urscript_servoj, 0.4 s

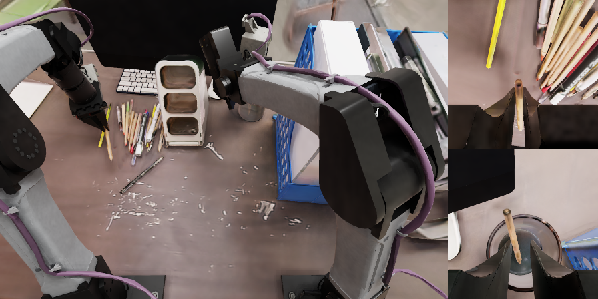R joints 29 120 90 -18 50 35, 500 -85 115, 75 -46 -48, -48 -87 8, 20. L joints 14 126 106 -66 0 -7, 394 329 66, 6 2 -100, 37 -93 0, 8. Camera 55 -1 557, 48 0 -88, 0 -100 0
servoj([0.5030, 2.1014, 1.5766, -0.3159, 0.8685, 0.6151]) # right
rq_move(195) # right
servoj([0.2507, 2.1994, 1.8509, -1.1588, -0.0085, -0.1292]) # left
rq_move(232) # left

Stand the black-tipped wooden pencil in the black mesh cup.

servoj([0.5097, 2.0890, 1.6262, -0.3826, 0.8728, 0.6234]) # right
rq_move(193) # right
servoj([0.1746, 2.0999, 1.7698, -1.1422, 0.0160, -0.1333]) # left
rq_move(255) # left
